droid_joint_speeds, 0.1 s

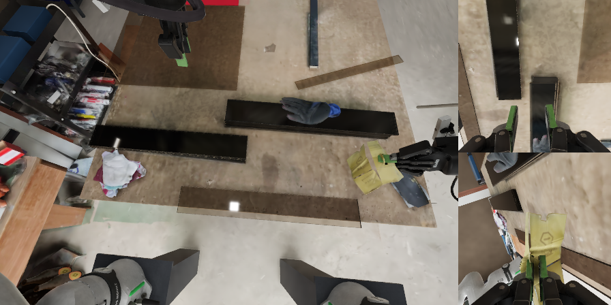R joints -2 15 -35 -136 55 95 -52, 393 -386 146, 9 87 -49, -27 -45 -85, 10. L joints -32 4 14 -106 -1 109 -106, 550 149 334, 0 0 -100, 100 0 0, 37. Camera 188 0 675, 35 7 -93, 8 -100 -4

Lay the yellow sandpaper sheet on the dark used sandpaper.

[-0.26, 0.23, -0.04, 0.19, -0.09, -0.13, -0.59, 1.00, 0.00, 0.00, 0.00, 0.00, 0.00, 0.00, 0.00, 0.60]
